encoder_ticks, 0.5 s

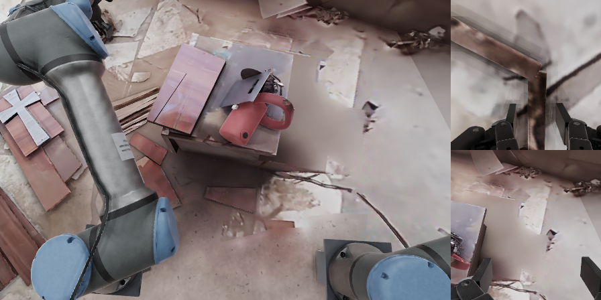R joints -71 -53 -111 -77 82 14, 373 -358 639, 50 2 -86, 3 -100 -1, 87. L joints -64 -164 -48 -58 90 57, 813 553 20, 0 0 -100, -53 -85 0, 42. Camera 74 -4 959, 29 5 -96, 6 -100 -4
1236,1447,784,1177,2982,2208,87,1319,187,1499,1388,3073,2696,42

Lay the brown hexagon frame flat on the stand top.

1236,1447,784,1177,2982,2208,88,1319,186,1499,1389,3073,2696,2
